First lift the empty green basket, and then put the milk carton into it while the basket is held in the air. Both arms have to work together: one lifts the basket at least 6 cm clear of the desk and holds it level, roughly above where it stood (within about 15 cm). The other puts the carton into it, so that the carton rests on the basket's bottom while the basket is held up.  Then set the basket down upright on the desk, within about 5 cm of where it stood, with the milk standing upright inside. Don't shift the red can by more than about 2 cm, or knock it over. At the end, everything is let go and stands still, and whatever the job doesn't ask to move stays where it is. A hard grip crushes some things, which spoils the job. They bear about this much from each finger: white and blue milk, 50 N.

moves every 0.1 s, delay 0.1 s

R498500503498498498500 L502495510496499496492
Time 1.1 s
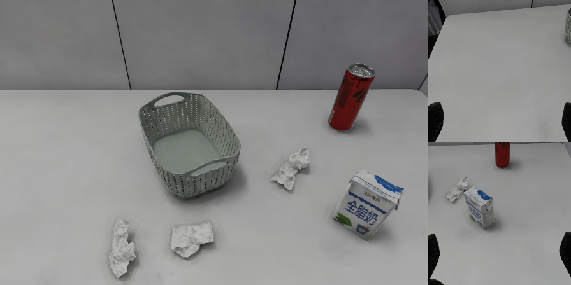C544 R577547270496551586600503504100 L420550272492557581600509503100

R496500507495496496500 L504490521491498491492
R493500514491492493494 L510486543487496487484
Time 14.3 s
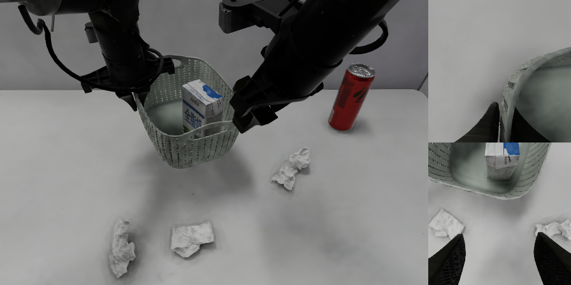C544 R514556323472590534576499565056 L465580356496596526593494535005

R497500501 L500554500
R497501500 L500544500
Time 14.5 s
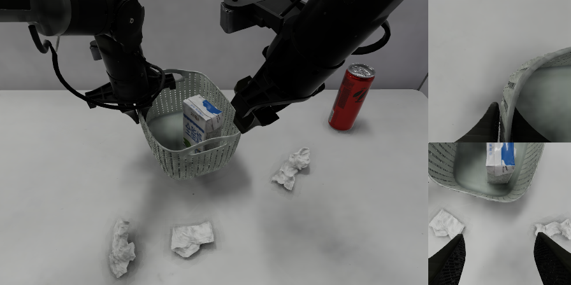C544 R514556323472590534576499565056 L465592356495597525594496535005

R497501500 L501532501
R498500500 L501515502
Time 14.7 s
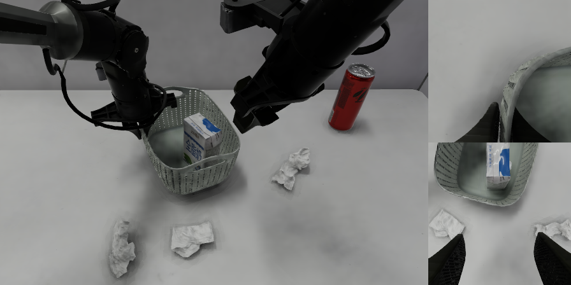C544 R514556323472589535576499565056 L465597356495597525593495535005

L501504503
L500503500
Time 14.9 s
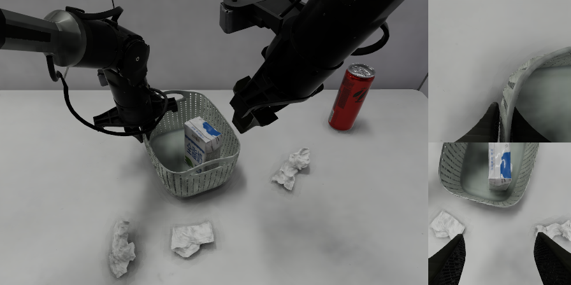C544 R514556323471589534576499565056 L465597356496596526593494535005

L499503499
L499503499499500500525
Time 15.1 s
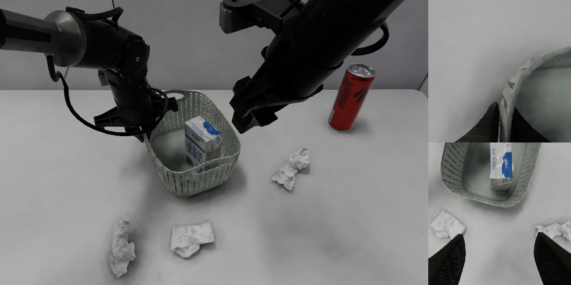C544 R514556323471589534576499565056 L465597356496596526593494535005

L499503499499500500525
L499503498499500501516
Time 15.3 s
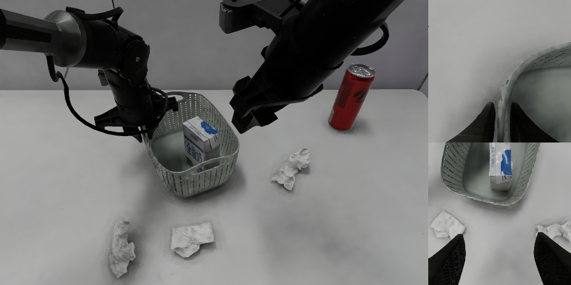C544 R514556323471589534576499565056 L466597357497596527593493535026

L499503497
L498503497
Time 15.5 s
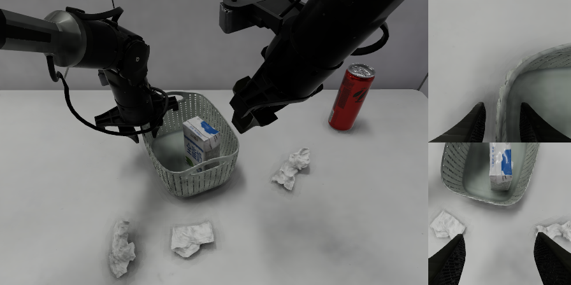C544 R514556323471589534576499565056 L466597357497596527593493536028

L498503497
L498503497
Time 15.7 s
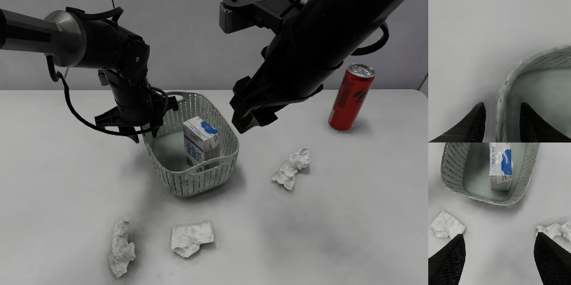C544 R514556323471589534576499565056 L466597357497596527593493536028

L498491496498500501507
L498480493498500501507
L500459491499501501513
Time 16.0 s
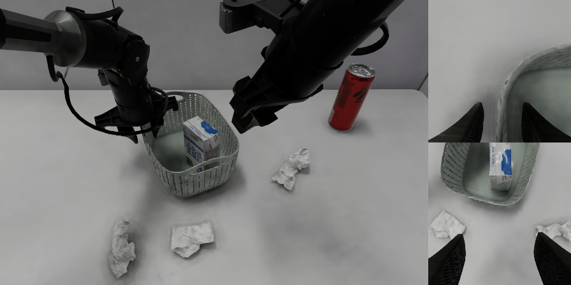C544 R514556323471589534576499565056 L465595356496596526593494536034

L502443490500501500511
L504443491500501499512
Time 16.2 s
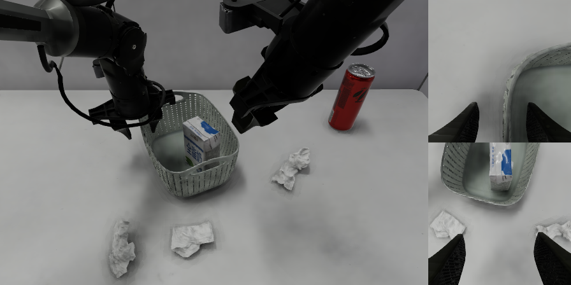C544 R514556323471589534576499565056 L464587355495596526593495537043

L505451490500501499507
L505471492
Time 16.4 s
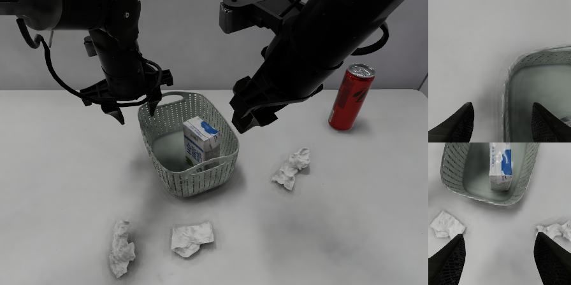C544 R514556323471589534576499565056 L464577354495596527593495537050

L505487494
L505496496
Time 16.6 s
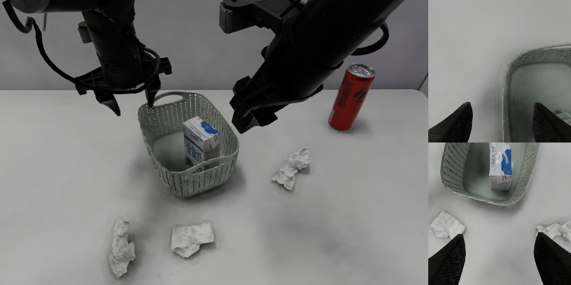C544 R514556323471589534576499565056 L464575353495596526593495537050

L505498497
L504498498
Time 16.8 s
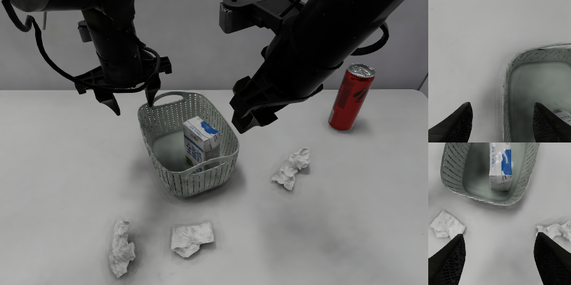C544 R514556323471589534576499565056 L465575353495596526593495537050

L504498498
L504498498
L503497499
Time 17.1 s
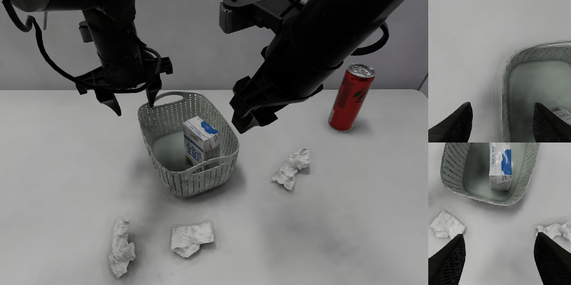C544 R514556323471589534576499565056 L465575353495596526593495536050

L502498500
hold
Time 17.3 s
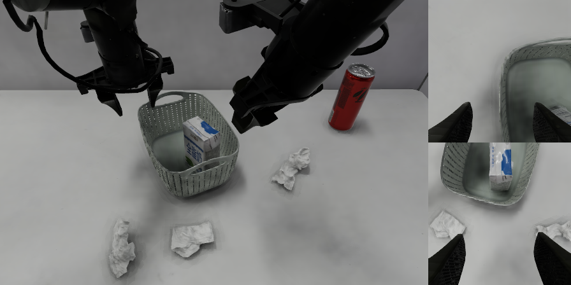C544 R514556323471589534576499565056 L466575353496596526593494536050

hold
hold
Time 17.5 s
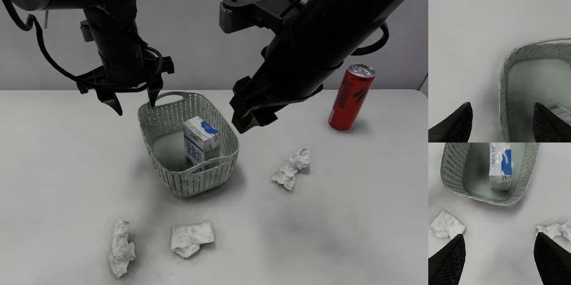C544 R514556323471589534576499565056 L466575353496596526593495536050

hold
hold
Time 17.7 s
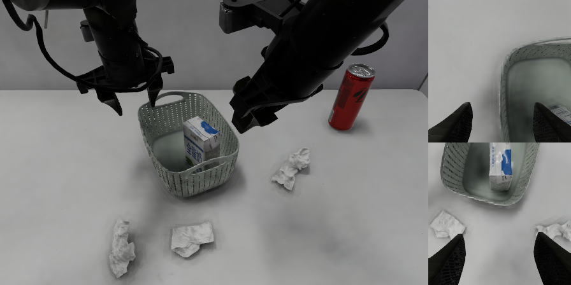C544 R514556323471589534576499565056 L466575353496596526593495536050

hold
hold
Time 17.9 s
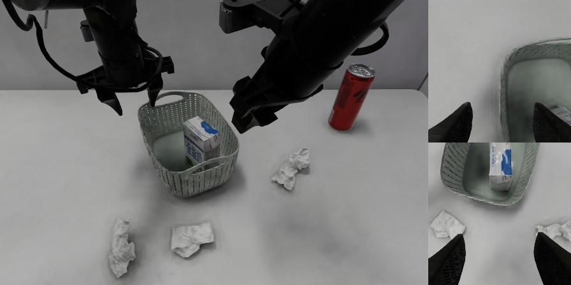C544 R514556323471589534576499565056 L466575353496596526593495536050

hold
hold
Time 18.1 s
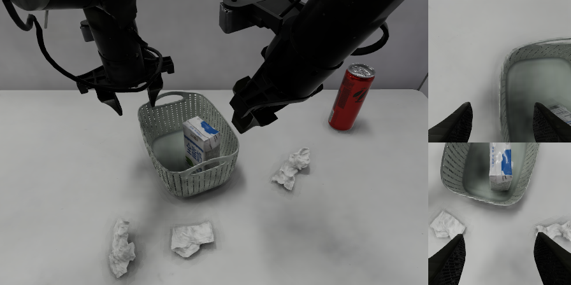C544 R514556323471589534576499565056 L466575353496596526593495536050

hold
hold
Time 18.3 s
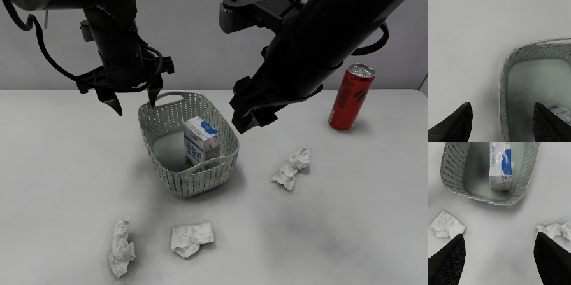C544 R514556323471589534576499565056 L466575353496596526593495536050

hold
hold
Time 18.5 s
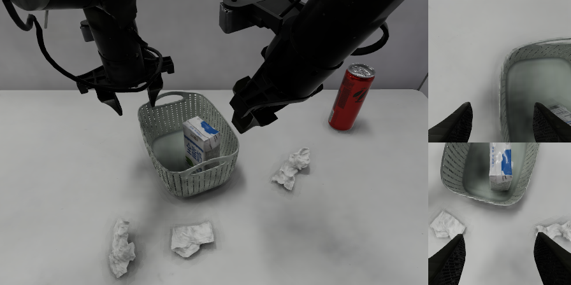C544 R514556323471589534576499565056 L466575353496596526593495536050

done
